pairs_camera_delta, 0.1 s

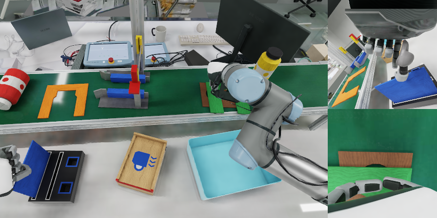R 206 -94 809, -13 53 84, -2 -85 53, 0, tips -24 113 197, -22 128 202, -33 93 138, -54 91 136, -77 93 132. L -470 184 597, -11 7 99, 99 -2 11, 19, tips 4 111 195, 7 147 197, 21 107 130, 41 110 127, 63 116 119. Camera 825, 5 -56 -83

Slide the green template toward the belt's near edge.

R: position x=+46 y=-4 z=+18 rotation rx=-1.4 ry=+2.3 rz=-4.7 thumb thumb_x=+0 thumb_y=-1 thumb_z=+1 middle middle_x=+0 middle_y=+0 middle_z=+0 ring ring_x=+0 ring_y=+0 ring_z=+0 | L: position x=+0 y=+0 z=+0 rotation rx=+0.0 ry=+0.0 rz=+0.1 grip=+7 thumb thumb_x=+0 thumb_y=+0 thumb_z=+0 index index_x=+0 index_y=+0 index_z=+0 middle middle_x=+0 middle_y=+0 middle_z=+0 little little_x=+0 little_y=+0 little_z=+0
